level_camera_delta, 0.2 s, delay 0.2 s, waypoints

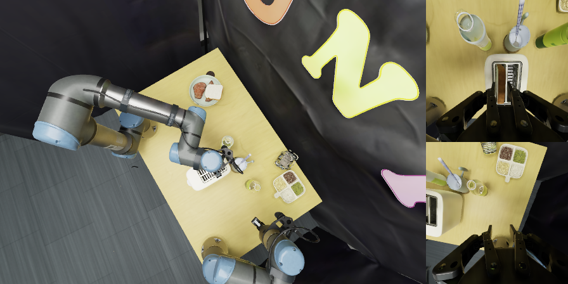R 207 863 -237, -1 100 1, 72 1 -70, 45. L -5 954 30, 0 100 -1, 50 -1 -86, 30. Camera 1158, 0 99 15, 100 0 0

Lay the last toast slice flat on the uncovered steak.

R500501500500500500499 L501504501500500500483
